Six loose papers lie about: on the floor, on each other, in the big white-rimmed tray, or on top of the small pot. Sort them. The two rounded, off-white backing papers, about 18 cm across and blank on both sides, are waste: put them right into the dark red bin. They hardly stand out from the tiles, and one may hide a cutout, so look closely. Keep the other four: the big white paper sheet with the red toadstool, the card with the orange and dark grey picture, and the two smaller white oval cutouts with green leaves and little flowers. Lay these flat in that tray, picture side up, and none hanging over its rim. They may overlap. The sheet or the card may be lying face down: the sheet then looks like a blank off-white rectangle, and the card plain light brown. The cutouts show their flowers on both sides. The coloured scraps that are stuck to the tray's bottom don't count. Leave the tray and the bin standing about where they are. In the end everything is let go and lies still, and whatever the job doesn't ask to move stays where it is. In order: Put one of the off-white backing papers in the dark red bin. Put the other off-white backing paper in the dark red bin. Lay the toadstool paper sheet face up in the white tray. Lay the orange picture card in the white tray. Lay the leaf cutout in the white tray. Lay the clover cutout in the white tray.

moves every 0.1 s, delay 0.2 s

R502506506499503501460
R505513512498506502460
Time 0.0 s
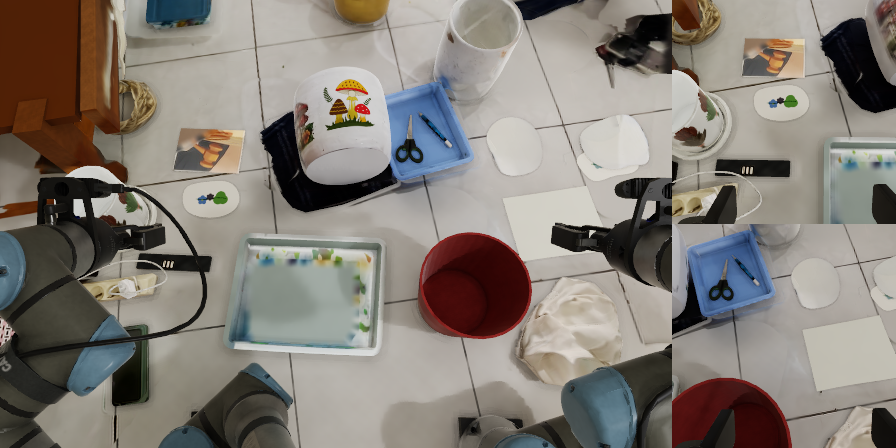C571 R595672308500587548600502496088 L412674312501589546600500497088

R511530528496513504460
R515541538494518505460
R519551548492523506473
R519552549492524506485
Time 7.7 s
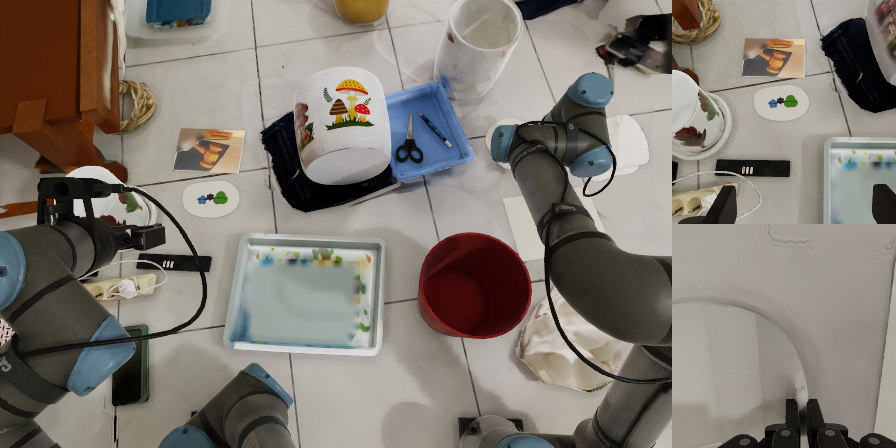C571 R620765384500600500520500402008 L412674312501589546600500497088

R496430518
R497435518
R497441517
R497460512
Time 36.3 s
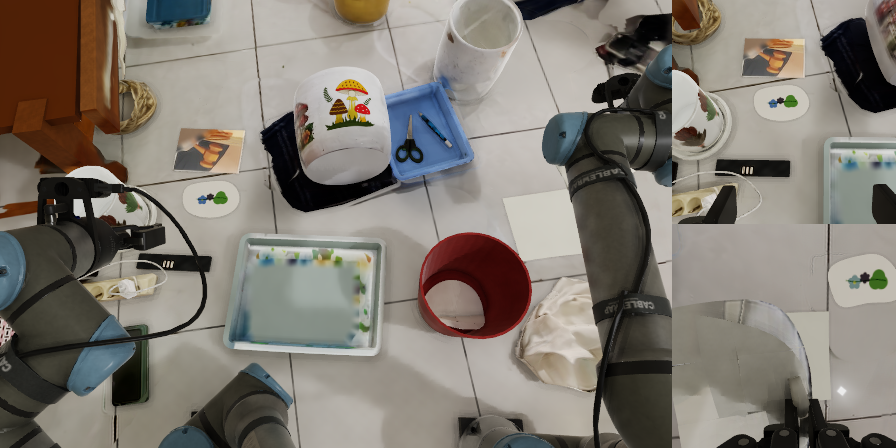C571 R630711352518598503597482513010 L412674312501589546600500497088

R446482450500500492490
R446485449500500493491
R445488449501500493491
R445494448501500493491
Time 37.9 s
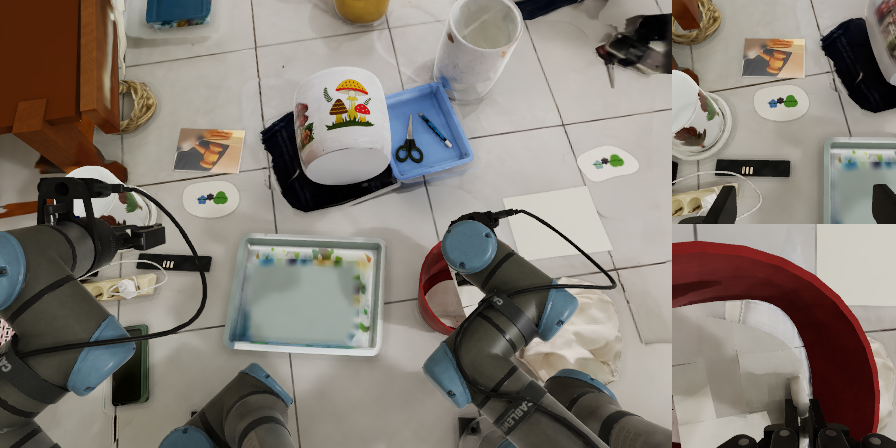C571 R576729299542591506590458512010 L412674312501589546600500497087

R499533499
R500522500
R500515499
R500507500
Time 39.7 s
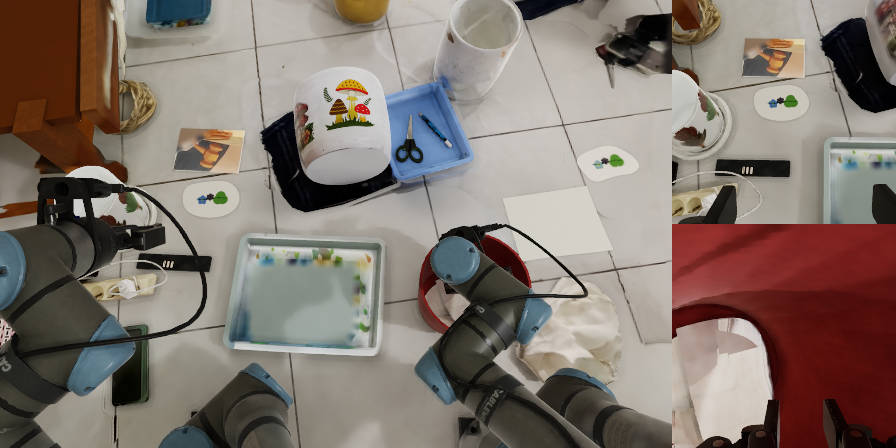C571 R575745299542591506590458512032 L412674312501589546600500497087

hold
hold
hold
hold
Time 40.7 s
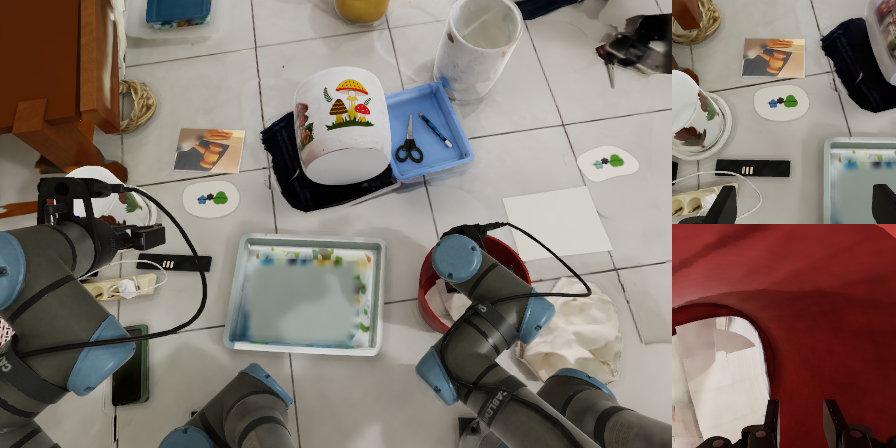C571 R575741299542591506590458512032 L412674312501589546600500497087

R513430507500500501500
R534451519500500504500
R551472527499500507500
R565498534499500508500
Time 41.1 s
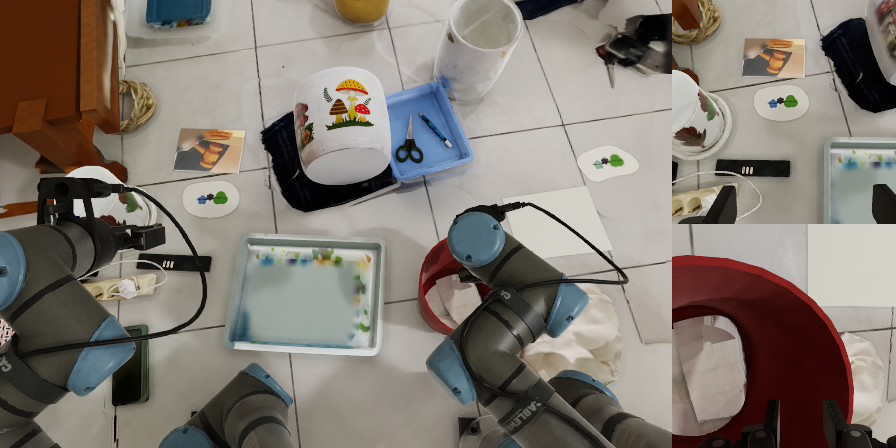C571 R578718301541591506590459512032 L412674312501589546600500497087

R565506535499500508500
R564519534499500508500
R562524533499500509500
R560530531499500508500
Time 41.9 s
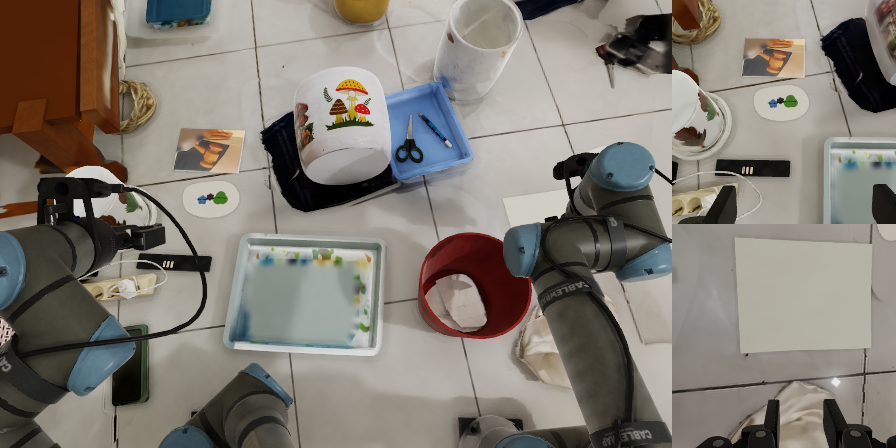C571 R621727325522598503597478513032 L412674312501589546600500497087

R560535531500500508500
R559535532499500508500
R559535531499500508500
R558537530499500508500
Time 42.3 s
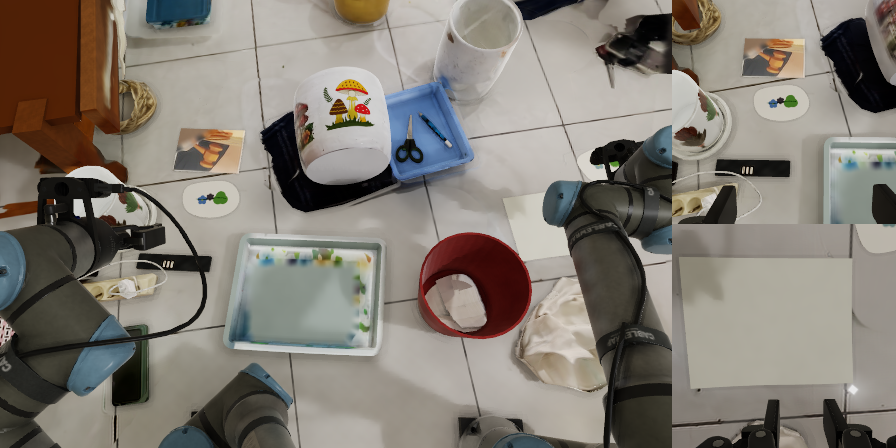C571 R642739337511599502598488514032 L412674312501589546600500497087

R557539529500500508500
R539545521500500506500
R522551511
R506542502
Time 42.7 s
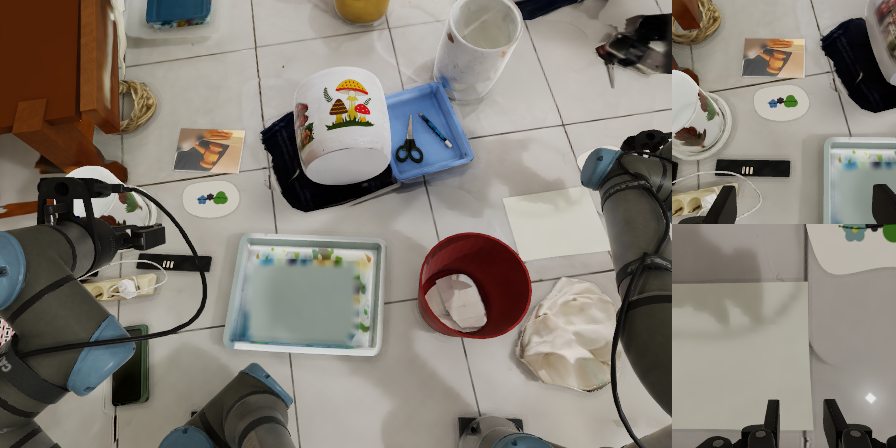C571 R662753348501600500599499514032 L412674312501589546600500497087

R503530500
R500513499
R500506499
hold
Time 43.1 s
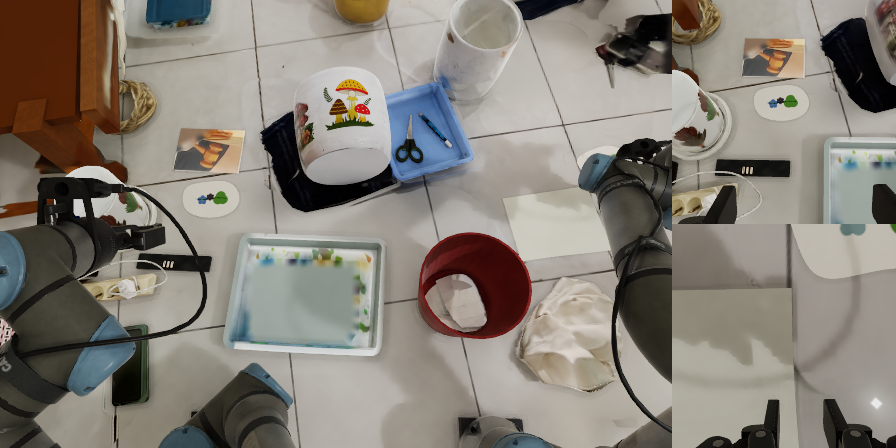C571 R665766350500600500599500514032 L412674312501589546600500497087

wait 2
R500506500
R499511499
R498520499500499500500
R496524499
R496523499
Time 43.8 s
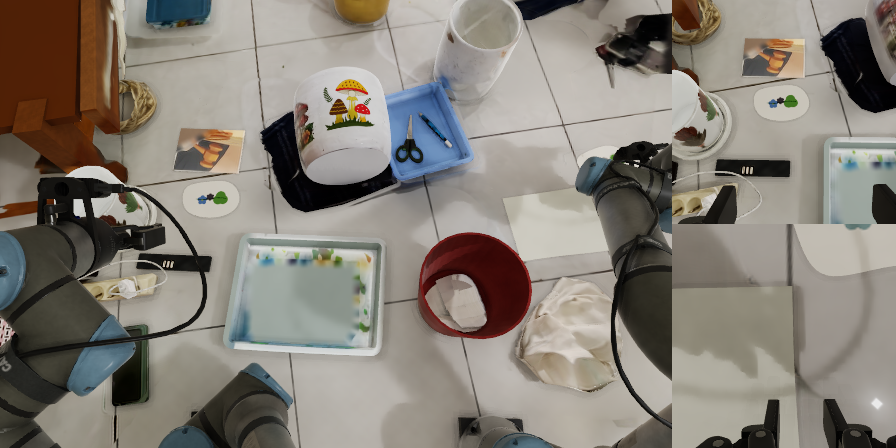C571 R665769350500600500599500514032 L412674312501589546600500497087

R497519499
R498512499499499500500
R498509500
R499504500
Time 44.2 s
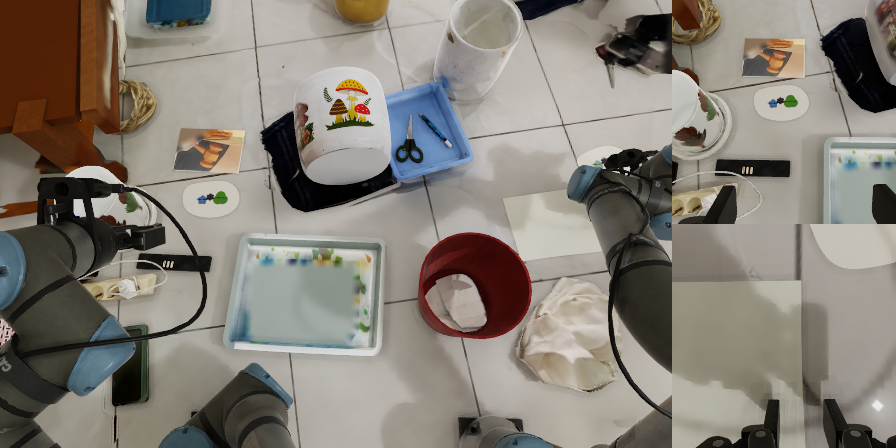C571 R664776349500600500599500515032 L412674312501589546600500497087

R500502501
hold
hold
hold
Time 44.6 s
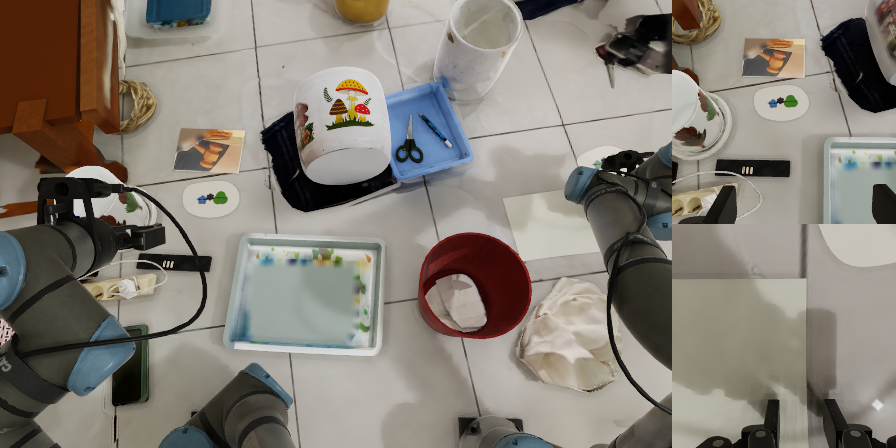C571 R663778349500600500599500515032 L412674312501589546600500497087

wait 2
R500500500500500500468
R500500500500500500468
R500500500500500500468
R500500500500500500482
R500500500500500500492
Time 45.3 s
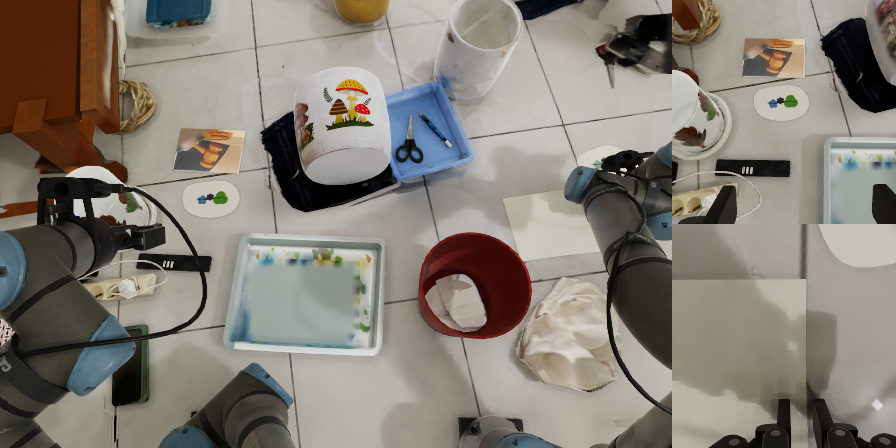C571 R663778349500600500599500516013 L412674312501589546600500497087

R500500500500500500492
R500500500500500500492
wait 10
R499493500
R497485500
R493466499
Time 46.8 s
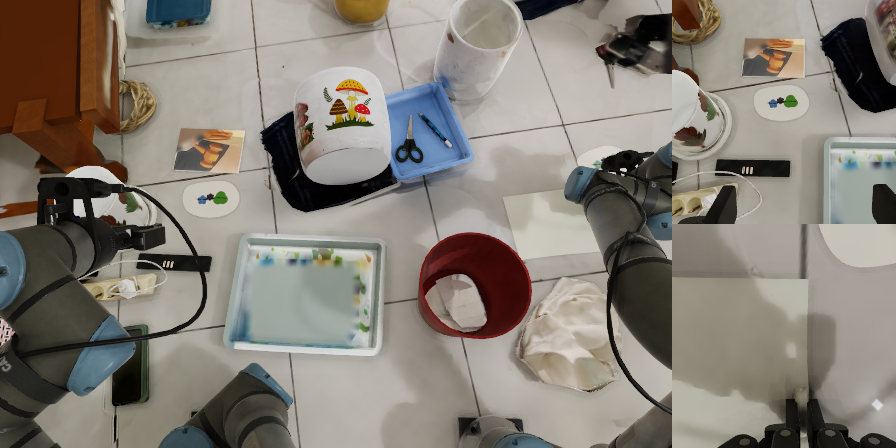C571 R663778349500600499599500516009 L412674312501589546600500497087

R490452499
R487439498
R485436499
R483431498
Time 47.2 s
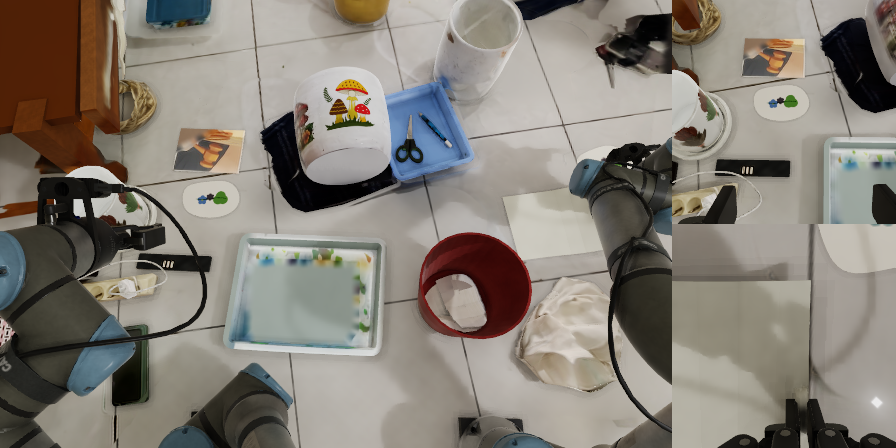C571 R661766349500600499599500516009 L412674312501589546600500497087

R481429498
R480426497
R478425498
R480430498
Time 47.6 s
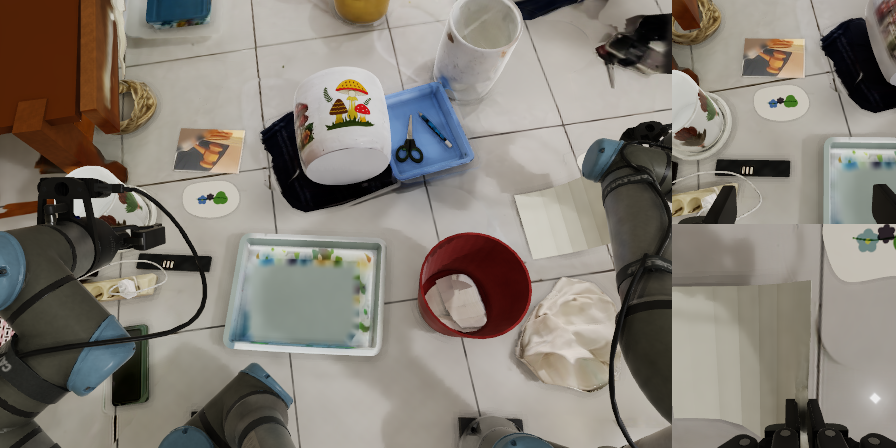C571 R654742348500600499599500516009 L412674312501589546600500497087

R482438498
R488456498
R491470498
R496487499
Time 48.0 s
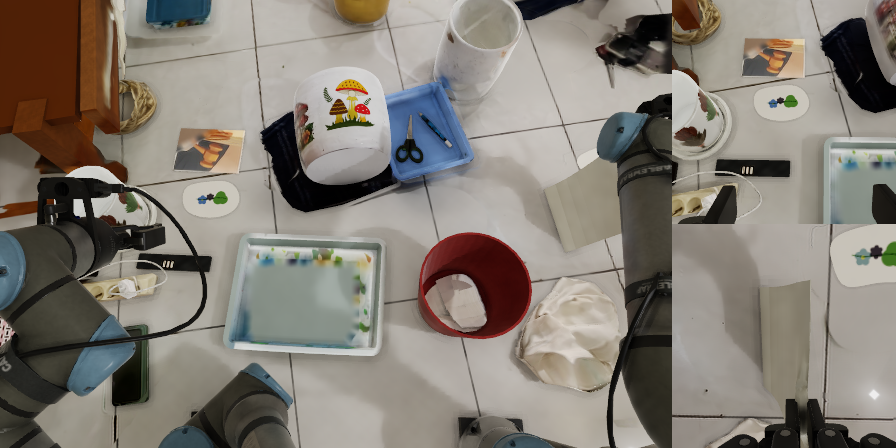C571 R648718347500600499599500516009 L412674312501589546600500497087

R498493499
R499498500
hold
hold
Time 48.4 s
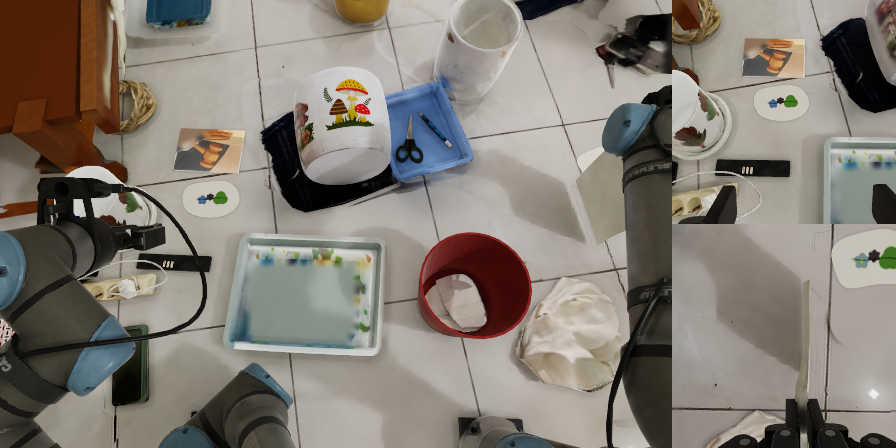C571 R646713347500600499599500516009 L412674312501589546600500497087

hold
hold
hold
hold
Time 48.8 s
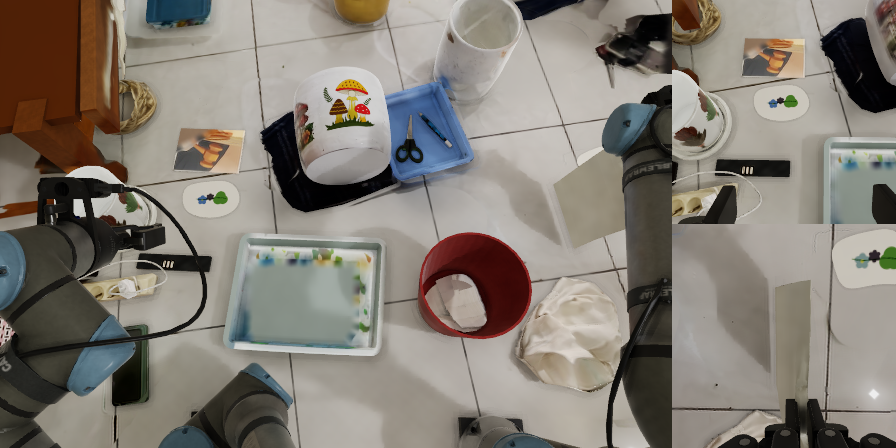C571 R646713347500600499599500516009 L412674312501589546600500497087

hold
hold
hold
hold
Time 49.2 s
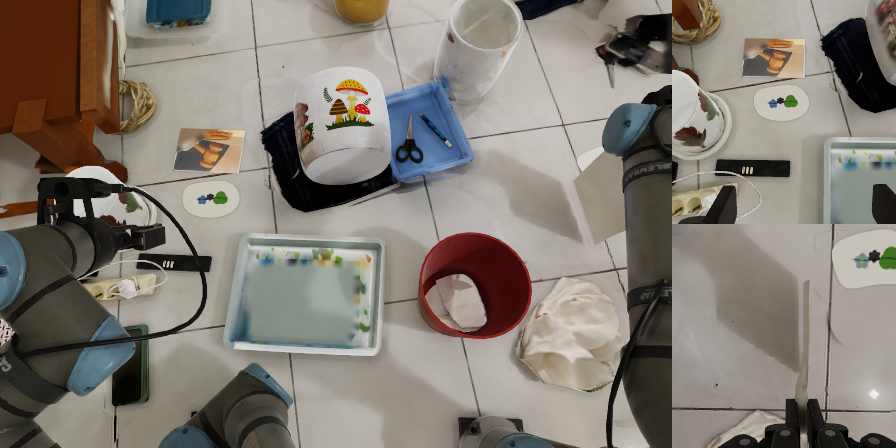C571 R646713347500600500599500516009 L412674312501589546600500497087

hold
hold
hold
hold
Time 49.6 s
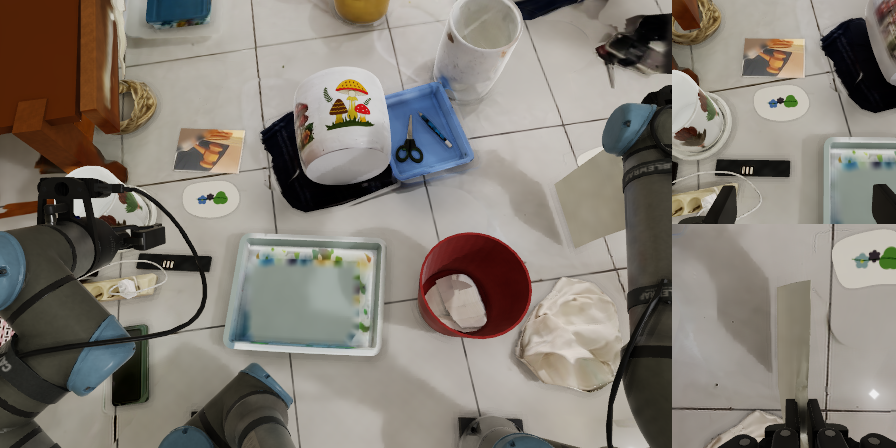C571 R646713347500600500599500516009 L412674312501589546600500497087

hold
hold
hold
hold
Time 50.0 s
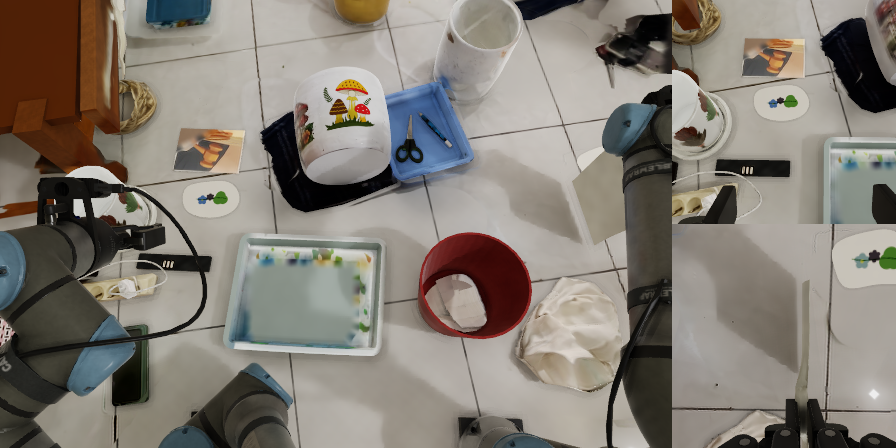C571 R646713347500600500599500516009 L412674312501589546600500497087

hold
hold
hold
hold
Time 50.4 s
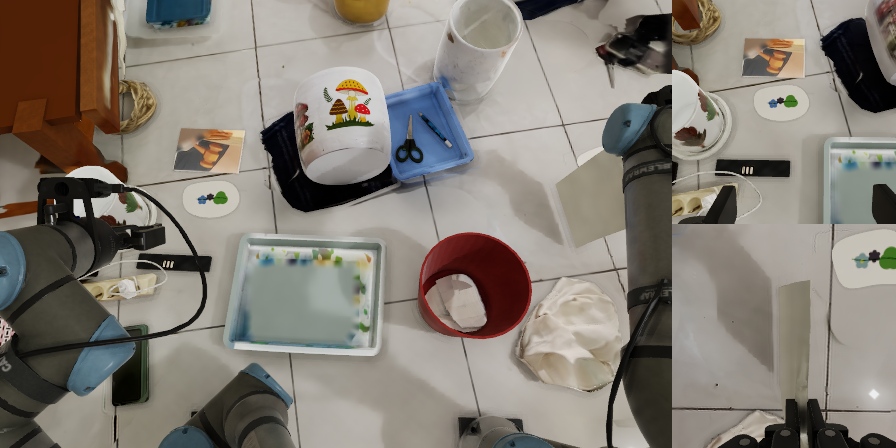C571 R646713347500600500599500516009 L412674312501589546600500497087

hold
hold
hold
hold
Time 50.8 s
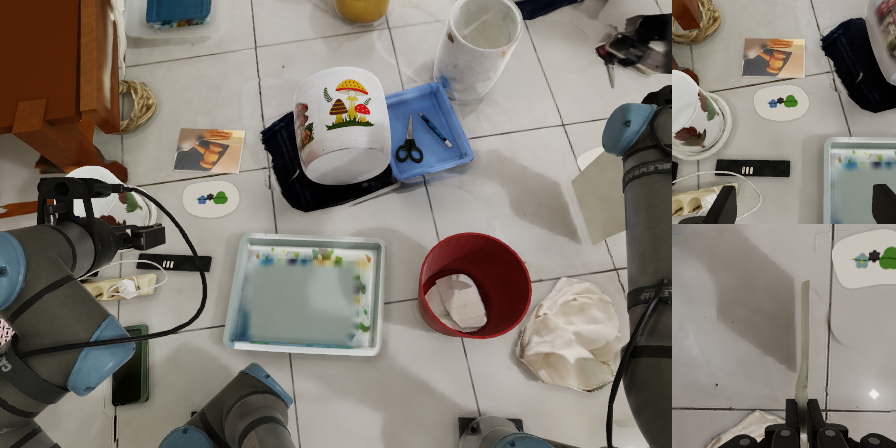C571 R646713347500600500599500516009 L412674312501589546600500497087

hold
hold
hold
hold
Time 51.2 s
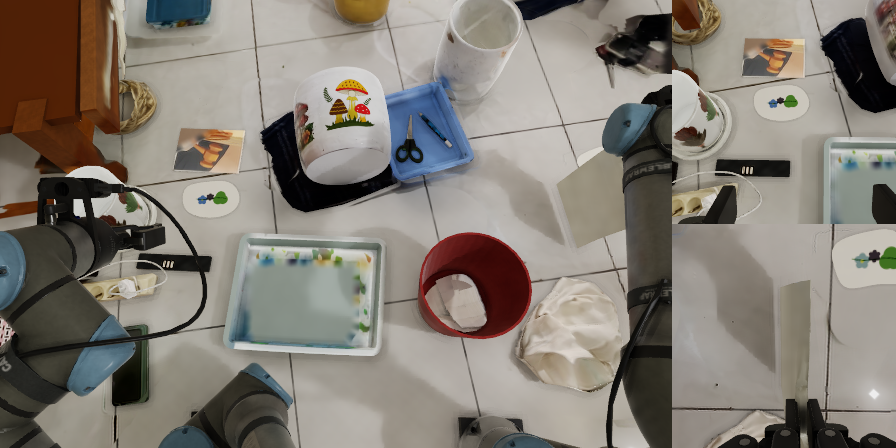C571 R646713347500600500599500516009 L412674312501589546600500497087

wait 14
R495493498
R490486496500500499492
R477467492500501497492
R468453489500502495492
R459442486500503494492
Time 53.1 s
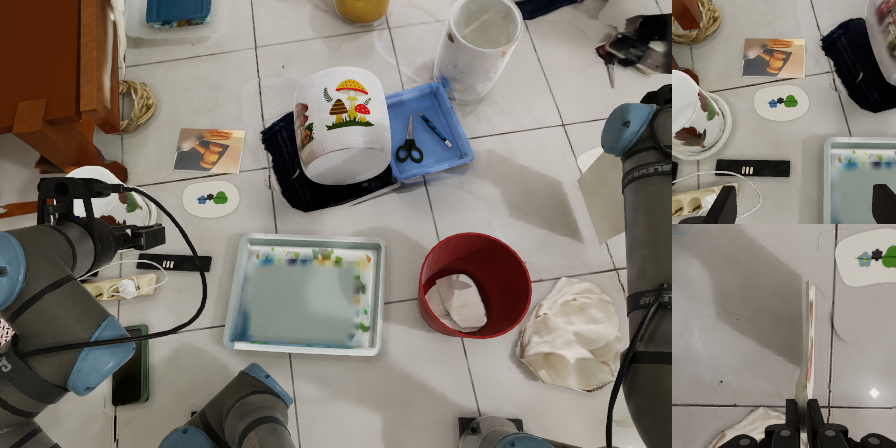C571 R643710346501600499599500515009 L412674312501589546600500497087

R458441485500502494492
R458440486500502494492
R458439486500502494492
R457440486500503495492
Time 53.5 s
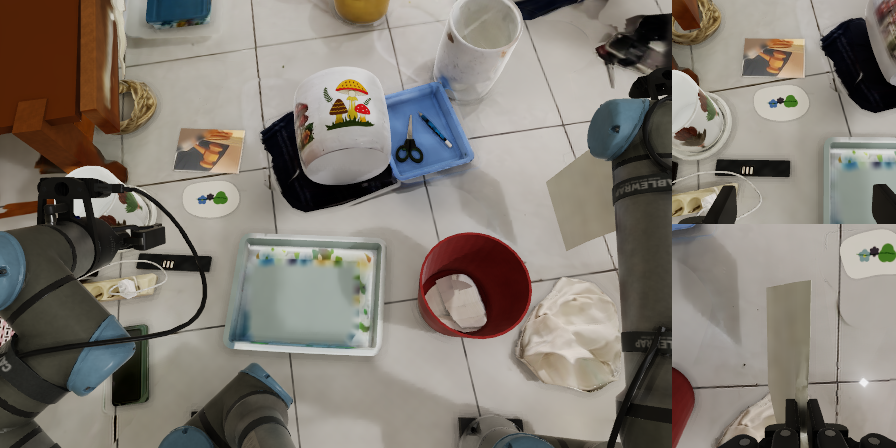C571 R629690340508600499599493513009 L412674312501589546600500497087

R457440485501503495492
R452446483501502494492
R447452481500502494492
R439469478500502494492
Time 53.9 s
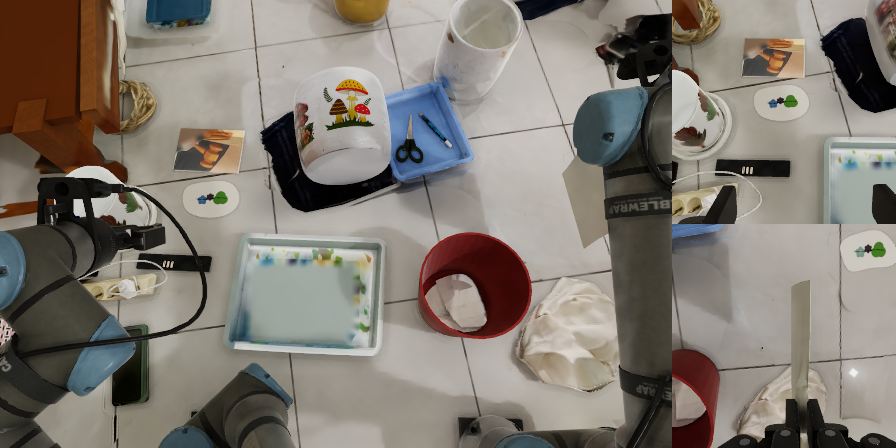C571 R614669334514599499599486509009 L412674312501589546600500497087

R435480477500503494492
R430493476501502494492
R430497476500502494492
R430500475500502494492
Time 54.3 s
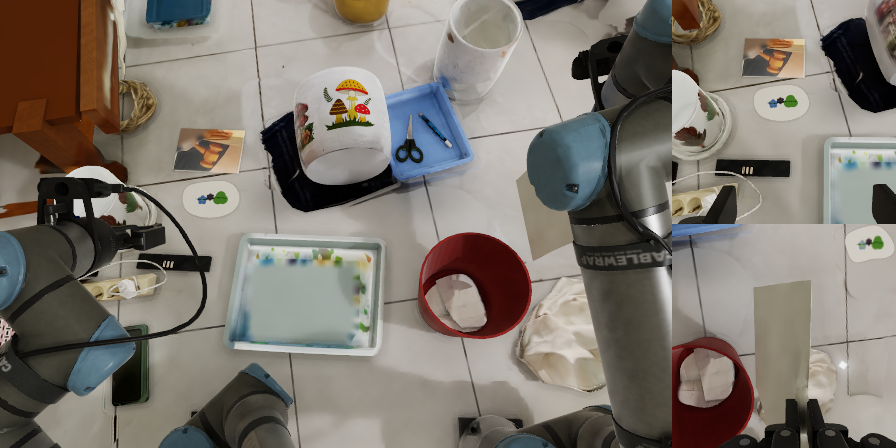C571 R592658325522598499597478507009 L412674312501589546600500497087

R431499475500503494492
R430500476500503495492
R430500476501502495492
R429499476500502495492
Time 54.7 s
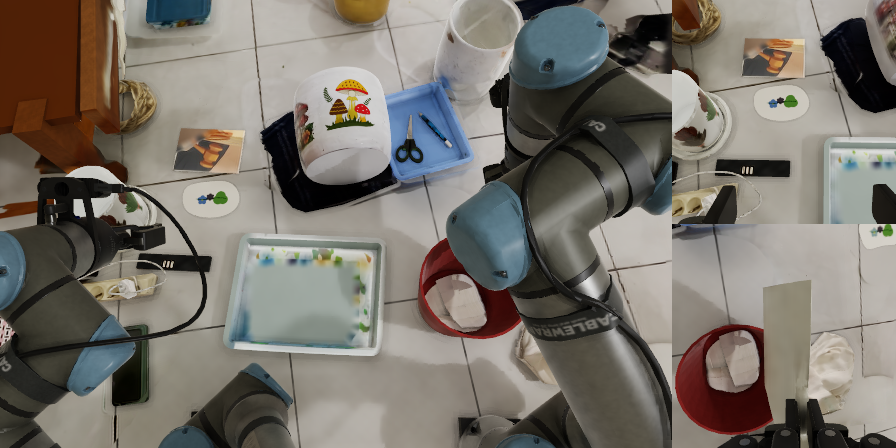C571 R567657315529596498596471504009 L412674312501589546600500497087

R429500476500502494492
R430505476500503494492
R431512476501502493492
R448534482501503493492
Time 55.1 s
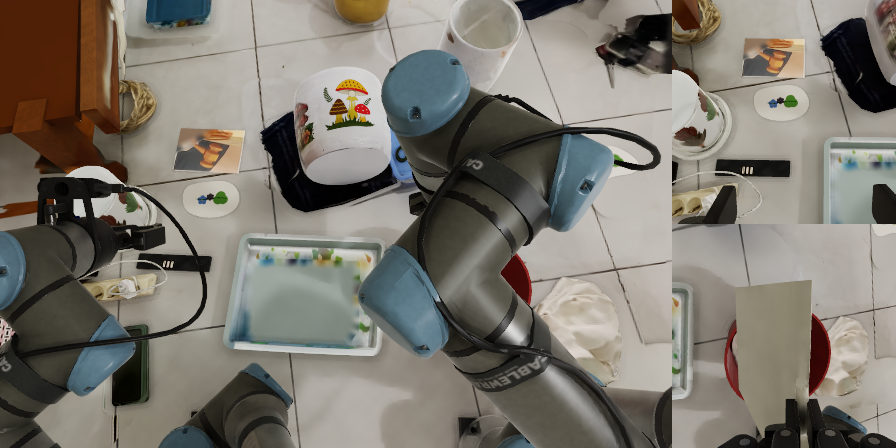C571 R542657306535594498594465501009 L412674312501589546600500497087

R464554488500503493492
R485571495500503494492
R494572498500502494492
R498573501501502495492
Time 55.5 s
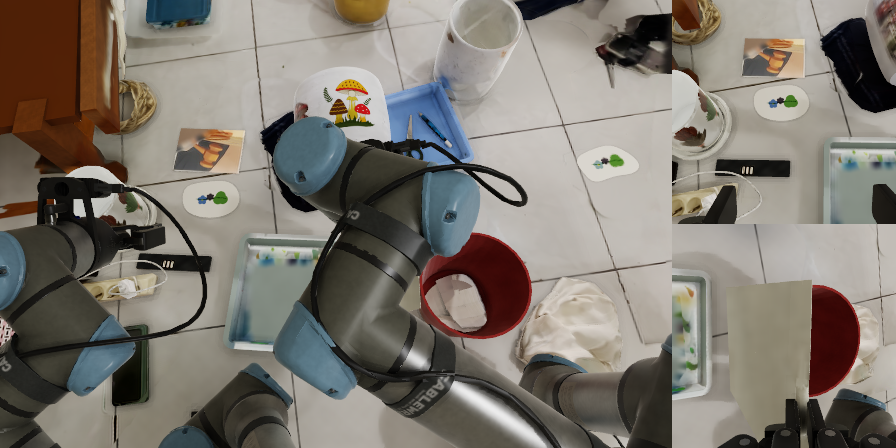C571 R524671299543590497590457497009 L412674312501589546600500497087

R496572501501502495492
R481561502501501496492
R468550503
R455536505
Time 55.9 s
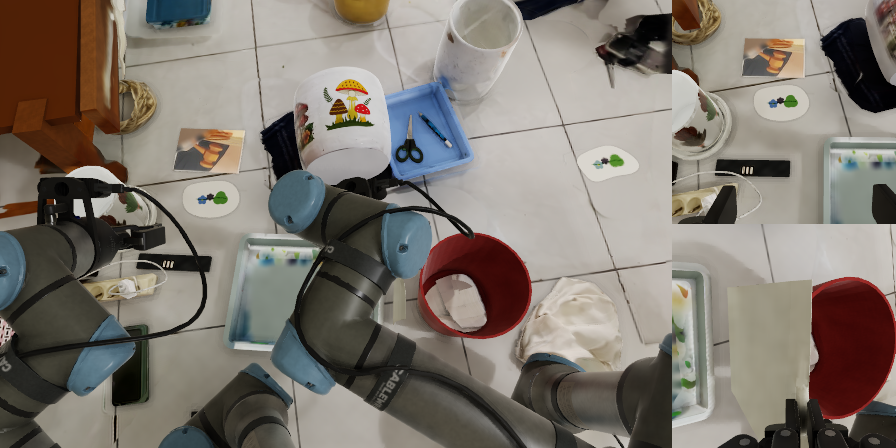C571 R523697299549587497587451495009 L412674312501589546600500497087

R452531505
R449525506
R449525506
R451529505500500503492
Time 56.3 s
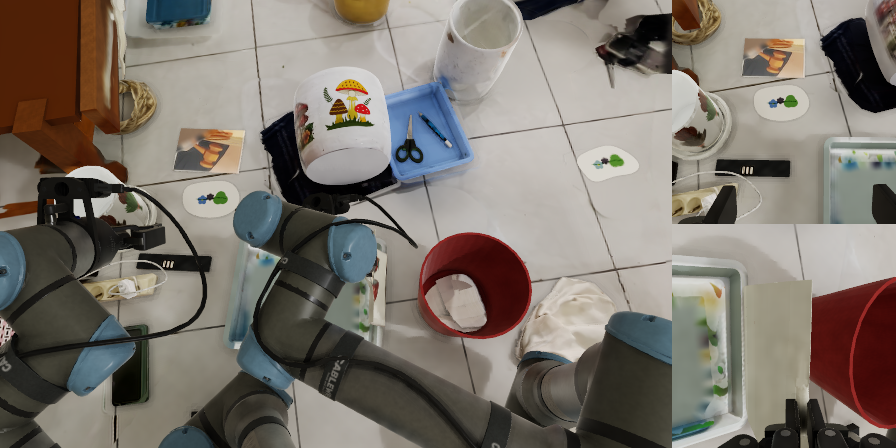C571 R508710300550586497586450494009 L412674312501589546600500497087

R453533505500500505492
R456537504500500507492
R458539504501500507492
R459541504501500509492
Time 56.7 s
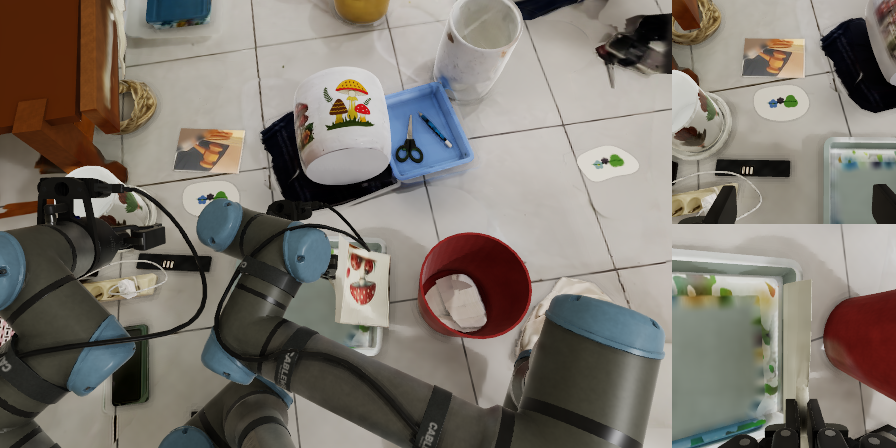C571 R490721301547588497588453495008 L412674312501589546600500497087

R460542504501500509492
R461543504500500510492
R461543504501500510492
R462544504501500511492
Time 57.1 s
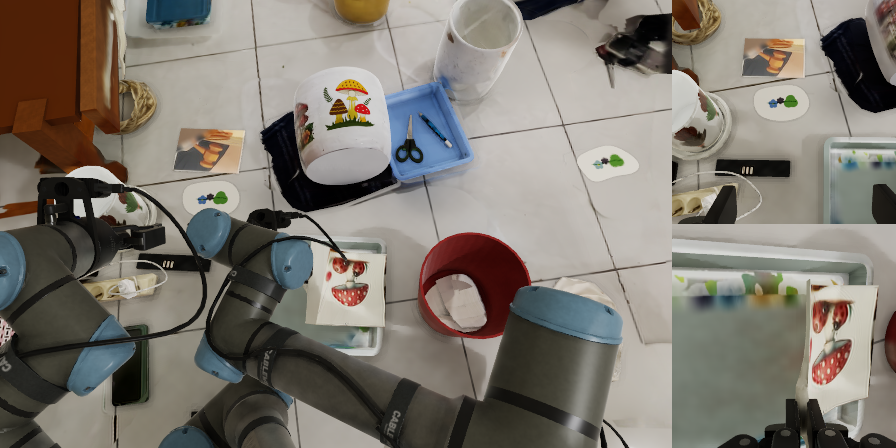C571 R475735302536593498593464494008 L412674312501589546600500497087

R463543504501500511492
R467542503501500512492
R470540503501500513492
R476536502501500513492
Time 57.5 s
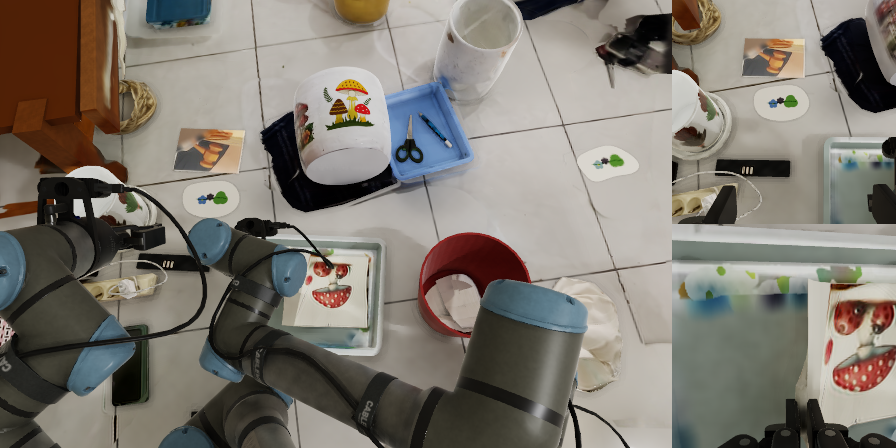C571 R461750303523597499597477494009 L412674312501589546600500497087

R480533502501500512492
R486526502501500509492
R488522502501500508492
R492515502500500505492
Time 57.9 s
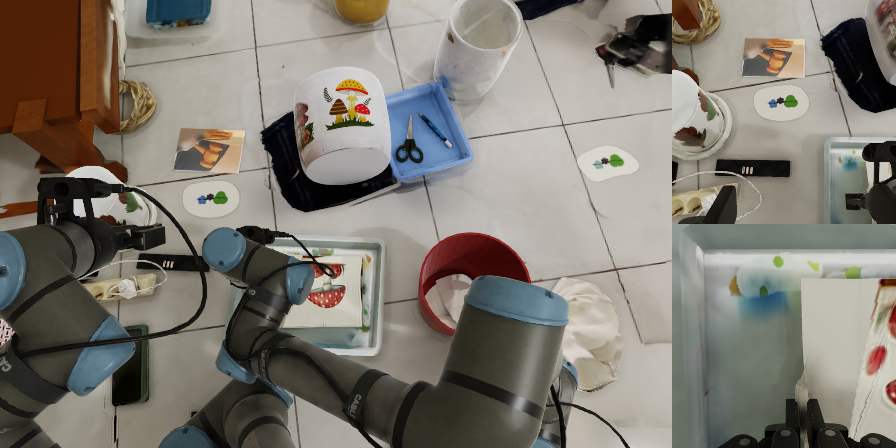C571 R453762303507600500600493494009 L412674312501589546600500497087

R495511501500500504492
R498506501
R500503501
hold
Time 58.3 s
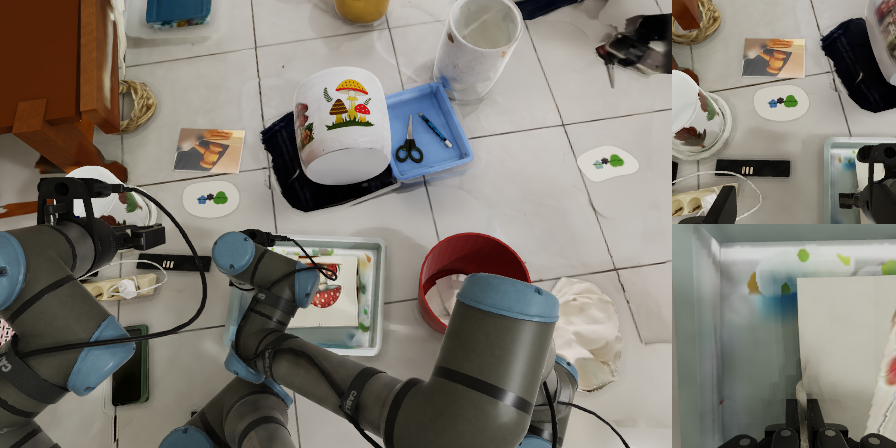C571 R450767303500600500600500494008 L412674312501589546600500497087

hold
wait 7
R500500500500500500523 L501506507499500500460
R500500500500500500523 L502511513498500500460
R500500500500500500523 L506526530495501500460
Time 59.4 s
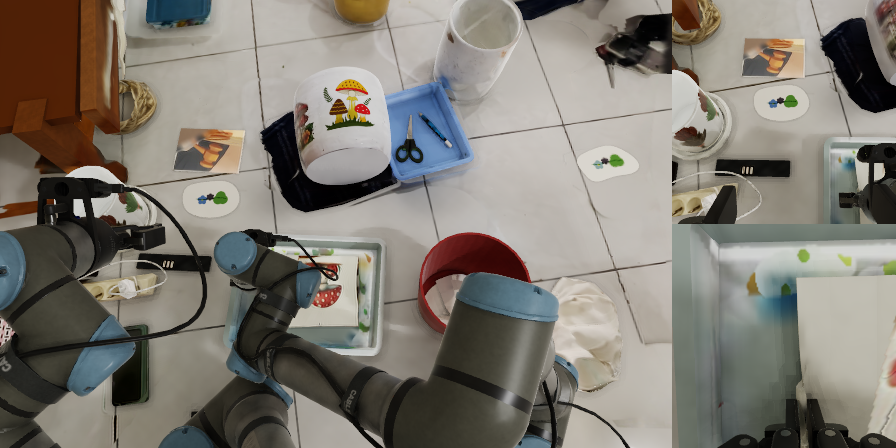C571 R450768304500600500600500494008 L412674312501589546600500497087

R500500500500500500515 L508536542494501501461
R500490500 L510546553492501501476
R500481500 L510547554492500501486
R504457500 L510548555491501500500
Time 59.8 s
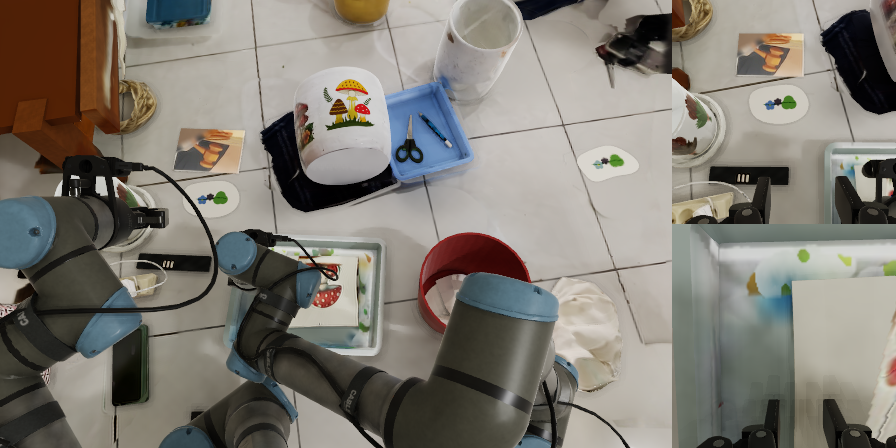C571 R450768303500600500600500494032 L414683324501591541600500496039

R509440500 L510547555492501501500
R532439499 L510547555492501501500
R552451499 L510547555492501501500
R570462498 L510547556492501501500
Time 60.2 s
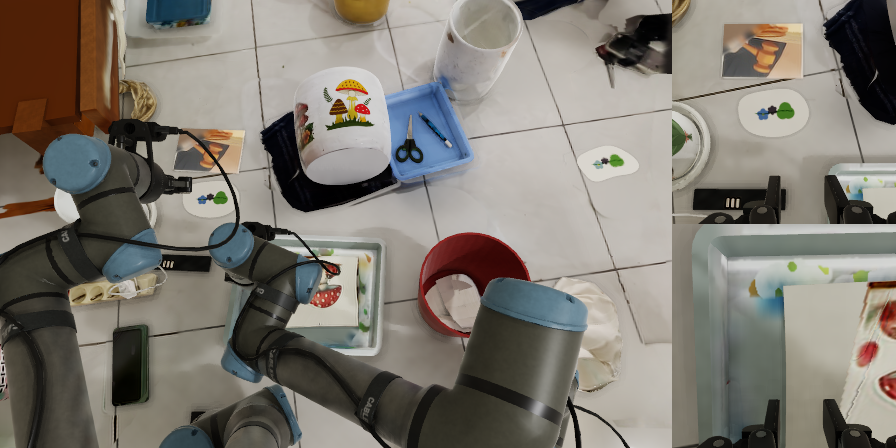C571 R452753303500600500600500494032 L417700343501595531600500495032

R571464498 L510547555492501501500
R572466498 L511547555492501501500
R572466498 L510547555492501500500
R572466498 L510547556492501501500
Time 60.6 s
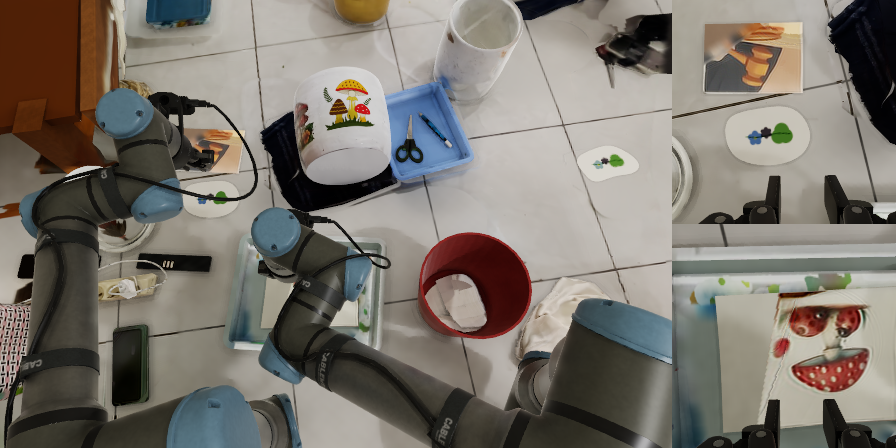C571 R476739304500600500600500494032 L420718363501598521600501494032

R572466498 L510548555492501501500
R571467498 L511548555491501501500
R571467498 L510548555492501500500
R572467498 L510550553492500501500
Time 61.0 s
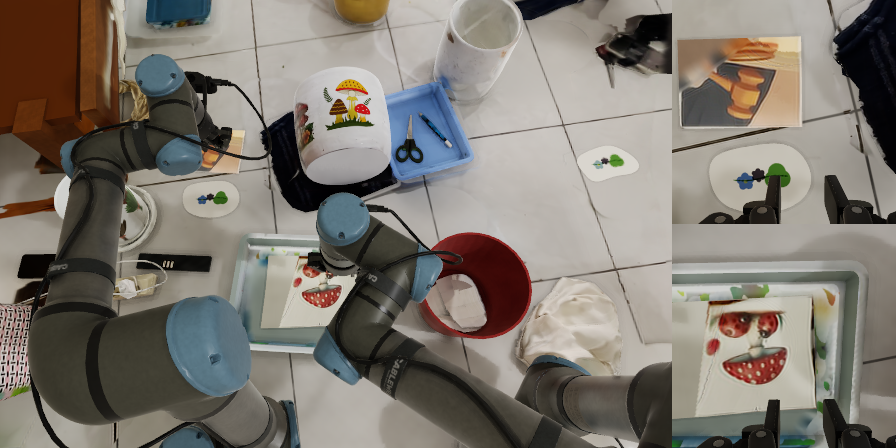C571 R502727304500600500600500494032 L423734384500599511600501492032

R573468498 L509552551492501501500
R573470497 L507553534494500501500
R574471497500499500500 L504555518497501500500
R574472497 L502542503
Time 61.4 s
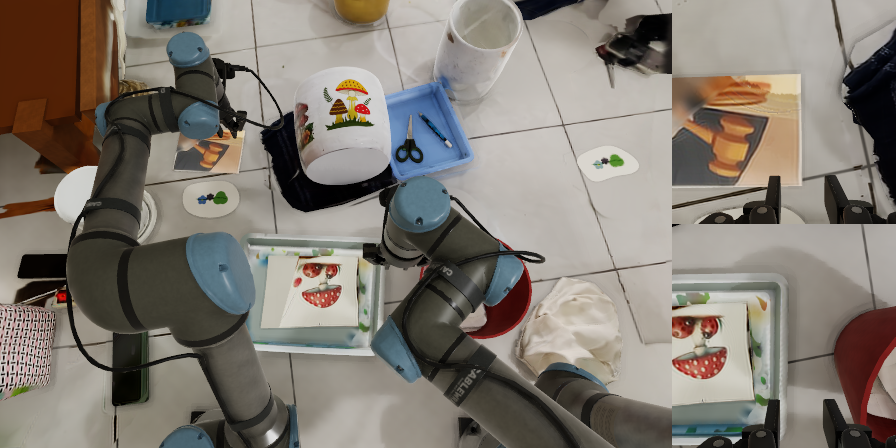C571 R528715304500600500600500494031 L425752402500600501600500492032

R574472498 L501529501
R573472498 L501513500
R574472499 L501507499
R574471499
